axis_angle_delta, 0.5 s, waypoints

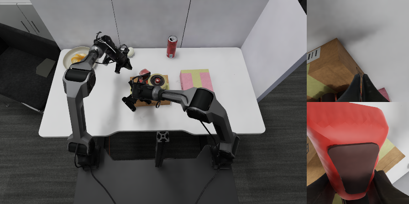R 294 76 101, 47 5 -88, 63 68 38, 32. L 446 139 114, 5 -44 -90, 92 -34 22, 0. Camera -187 14 934, 46 -1 -89, 0 -100 1

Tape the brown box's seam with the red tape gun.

right position: 0.4 -1.0 0.3; rotation: -0.80 -0.41 0.43 6.2; gripper: 0.0
left rotation: -0.26 -0.97 0.00 0.1
